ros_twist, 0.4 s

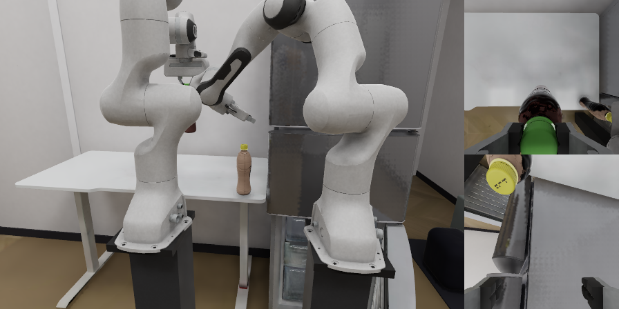R 495 33 739, 23 -84 -50, 97 26 1, 78. L 548 317 874, 0 0 -100, -1 -100 0, 29. Camera -703 -60 937, 95 14 -28, 14 -99 0

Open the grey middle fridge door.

right_twist: {linear: {x: 0.037, y: -0.033, z: -0.055}, angular: {x: -0.11, y: -0.04, z: 0.05}}
right_gripper: {position: 0.078}
left_twist: {linear: {x: 0.000, y: 0.000, z: 0.000}, angular: {x: 0.00, y: 0.00, z: 0.00}}
left_gripper: {position: 0.000}
